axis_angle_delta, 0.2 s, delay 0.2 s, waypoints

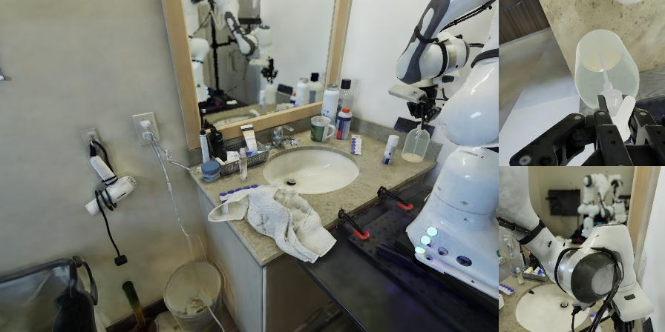R 287 -431 152, -12 -24 -96, 94 -35 -4, 18. Camera -103 602 523, 73 -45 -52, -54 -84 -3

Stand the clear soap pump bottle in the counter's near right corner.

position: 0.0 -0.1 -0.8; rotation: -0.33 -0.82 0.47 2.1; gripper: 0.0
